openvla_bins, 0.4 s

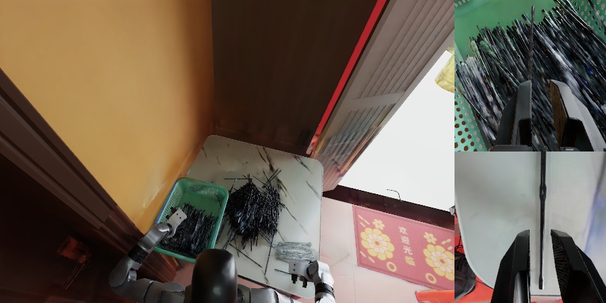R 329 561 948, -16 61 78, 27 -73 62, 16. L -200 330 965, 37 13 92, 71 59 -37, 13. Camera 1102, 1 -64 -77

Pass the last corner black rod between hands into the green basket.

128 132 133 128 128 128 50 128 128 128 128 128 128 39
